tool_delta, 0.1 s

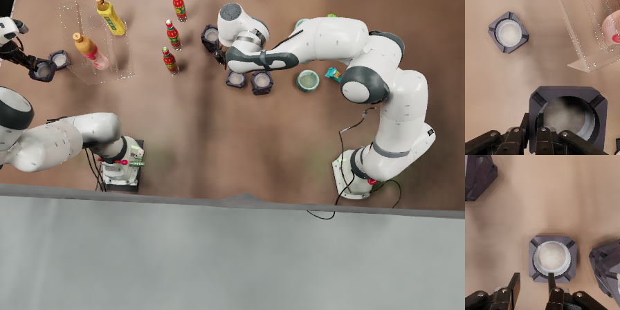R -8 1097 590, -1 100 -2, 97 1 -22, 36. L -784 973 522, 1 100 -3, 98 -1 -20, 12. Camera 1210, 0 98 18, 100 0 0

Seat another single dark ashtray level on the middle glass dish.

R500487510499502500499 L500500500500500500489
